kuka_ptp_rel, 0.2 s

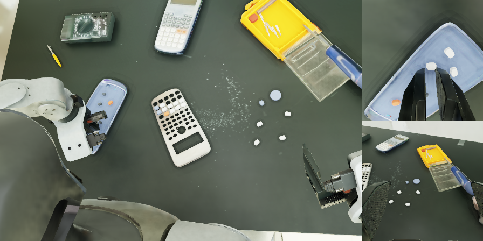R joints 21 -20 -68 -37 30 43 72, 171 -278 162, 89 36 -27, 37 -93 -2, 82. L joints -78 74 -91 -9 18 -24 -61, 225 175 15, -1 1 -100, -35 94 1, 9. Camera 10 -214 702, 32 27 -91, 9 -96 -25

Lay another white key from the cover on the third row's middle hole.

L: PTP_REL {A1 -1.50, A2 0.95, A3 0.45, A4 -1.09, A5 -1.74, A6 -0.07, A7 -1.58}
L: GRIP(2.1)
